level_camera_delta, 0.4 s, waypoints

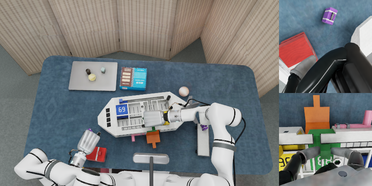R 70 1185 329, -7 100 -1, -99 -8 -12, 17, tips 3 100 118, -8 118 144, -14 80 85, -30 80 74, -46 82 67. L -228 1203 249, 13 97 22, 49 -26 83, 34, tips 9 94 125, 27 125 145, 22 86 74, 40 82 70, 57 84 61. Camera 1337, 1 92 40, 100 -1 0

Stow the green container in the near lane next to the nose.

R414501490500500500483t500500500i500500500 L500500500500500500506i500500500r500500500l500500500
